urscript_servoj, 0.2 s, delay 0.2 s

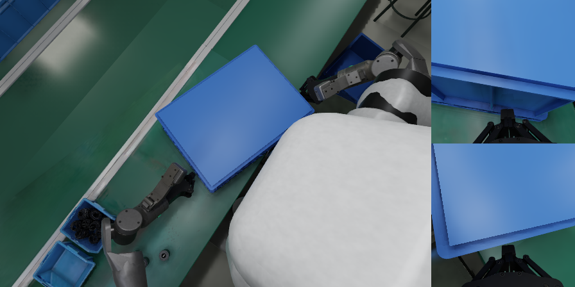R joints -70 15 49 -114 -7 -31 58, 113 -384 104, 53 40 -75, 83 -43 36, 0. L joints -14 49 46 -110 -16 22 -57, 249 29 96, -14 -76 -63, -99 9 11, 0. Camera 147 50 889, 12 -18 -98, -82 -57 0
servoj([-1.2161, 0.2639, 0.8603, -1.9910, -0.1223, -0.5340, 1.0154]) # right
rq_move(255) # right
servoj([-0.2451, 0.8538, 0.8098, -1.9167, -0.2734, 0.3925, -0.9876]) # left
rq_move(255) # left

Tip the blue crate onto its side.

servoj([-1.2202, 0.2582, 0.8552, -2.0107, -0.1193, -0.5331, 1.0169]) # right
servoj([-0.2470, 0.8379, 0.8141, -1.9247, -0.2754, 0.3922, -0.9892]) # left
